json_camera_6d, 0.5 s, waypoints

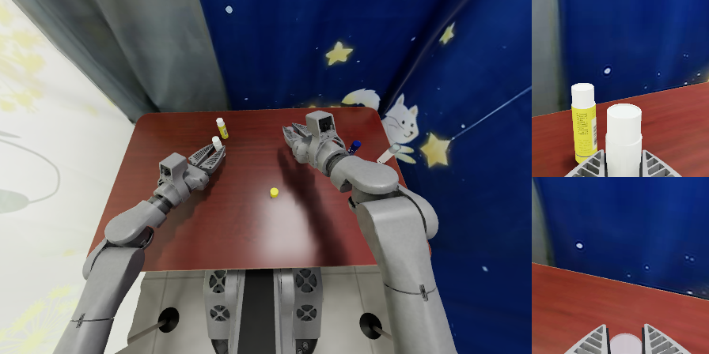R 78 -155 581, -32 -53 79, 93 -35 14, 24. L -160 -97 612, 43 -67 61, 90 39 -21, 24. Base. Camera 563, -2 -43 -90
{"right": {"position": [0.078, -0.155, 0.581], "rotation": [-0.202, -0.773, -0.601, 0.926, -0.350, 0.140], "gripper": 0.024}, "left": {"position": [-0.160, -0.097, 0.612], "rotation": [0.093, -0.637, -0.765, 0.897, 0.388, -0.214], "gripper": 0.024}, "base": [0.000, 0.000, 0.000]}

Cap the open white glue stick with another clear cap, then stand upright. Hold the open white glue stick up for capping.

{"right": {"position": [0.040, -0.128, 0.523], "rotation": [-0.245, -0.755, -0.609, 0.883, -0.433, 0.181], "gripper": 0.000}, "left": {"position": [-0.038, -0.072, 0.602], "rotation": [0.164, -0.593, -0.788, 0.720, 0.618, -0.315], "gripper": 0.000}, "base": [0.000, 0.000, 0.000]}
